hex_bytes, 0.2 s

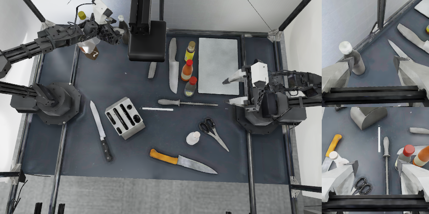R 230 739 257, -81 58 3, 4 0 100, 62. L -176 808 566, 58 60 55, 68 1 -73, 61. Camera 1037, 0 96 26, 100 0 0

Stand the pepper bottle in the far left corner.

8008008008008008000007CD95C7DA7617EA87E000
